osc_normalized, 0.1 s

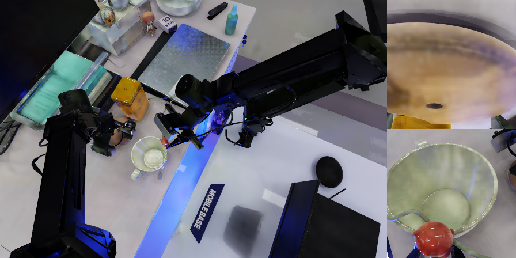R 211 -113 282, 35 75 -56, 89 -45 -5, 20. L 398 -116 235, 6 -46 -88, 99 12 0, 82. Camera 70 -10 823, 16 -31 -94, -89 -46 0

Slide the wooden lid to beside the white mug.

[0.000, 0.000, 0.000, 0.000, 0.000, 0.000, 1.00, -0.008, 0.054, 0.002, 0.000, 0.004, 0.018, -0.90]
